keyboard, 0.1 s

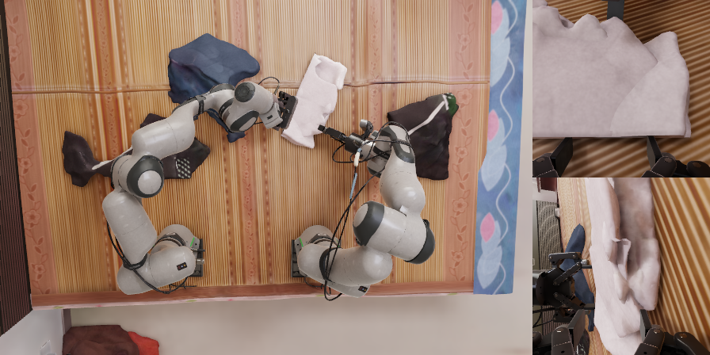R 276 1541 -2, -80 45 39, 41 89 -19, 62. L 138 1581 54, 47 87 -18, -35 0 -94, 81. Camera 1603, 4 99 -12, 100 -4 0

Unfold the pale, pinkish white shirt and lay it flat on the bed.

R> d1 f1 s1 x1 L> x1
